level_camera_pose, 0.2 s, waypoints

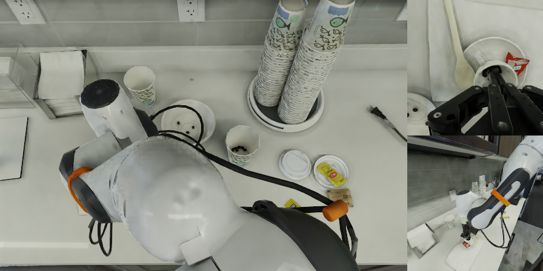R -187 830 331, 0 100 0, -98 0 -21, 5. Camera 893, -1 89 45, 100 1 0
R453707333500600500402500479005

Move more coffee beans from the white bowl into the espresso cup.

R453708333500600500402500480000
